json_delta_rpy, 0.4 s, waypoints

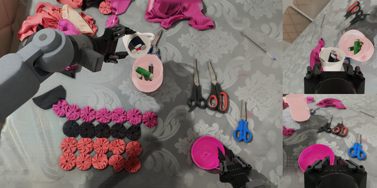R 364 -248 17, 76 26 -60, 32 -95 -1, 16. L 624 43 150, 47 -58 -67, -71 21 -67, 63. Camera 147 -26 1137, 31 3 -95, 9 -100 0

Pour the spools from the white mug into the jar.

{"right": {"position": {"x": -8.8, "y": -4.8, "z": 47.7}, "rotation": {"roll": 0.1, "pitch": -0.6, "yaw": 0.0}, "grip": 0.17}, "left": {"position": {"x": -9.9, "y": -10.9, "z": 6.1}, "rotation": {"roll": 9.7, "pitch": -14.1, "yaw": -3.9}, "grip": 0.22}}
